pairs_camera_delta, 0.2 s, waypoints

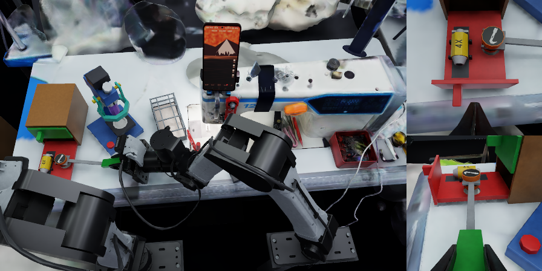R -233 71 835, -96 4 27, 9 -88 46, 22. L -408 125 753, -1 -24 97, 100 -1 1, 0. Camera 826, 0 -47 -88

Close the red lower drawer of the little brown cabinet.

R: position x=+1 y=+1 z=+3 rotation rx=-0.4 ry=+0.4 rz=+0.4 grip=-22 | L: position x=+0 y=+0 z=+0 rotation rx=+0.0 ry=+0.1 rz=-0.1
